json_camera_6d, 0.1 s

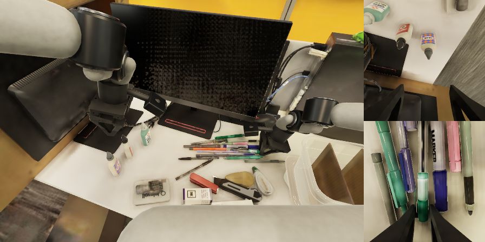R 283 106 631, -19 67 72, 14 -71 69, 17. L -165 6 436, -26 66 70, -3 72 -69, 55. Base. Camera 538, 0 -69 -72
{"right": {"position": [0.283, 0.106, 0.631], "rotation": [-0.972, -0.232, -0.044, 0.138, -0.709, 0.691], "gripper": 0.017}, "left": {"position": [-0.165, 0.006, 0.436], "rotation": [0.965, 0.197, 0.171, -0.025, 0.723, -0.691], "gripper": 0.055}, "base": [0.000, 0.000, 0.000]}

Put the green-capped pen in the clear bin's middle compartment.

{"right": {"position": [0.282, 0.106, 0.632], "rotation": [-0.972, -0.232, -0.045, 0.138, -0.711, 0.689], "gripper": 0.012}, "left": {"position": [-0.165, 0.006, 0.436], "rotation": [0.965, 0.197, 0.171, -0.025, 0.723, -0.690], "gripper": 0.056}, "base": [0.000, 0.000, 0.000]}
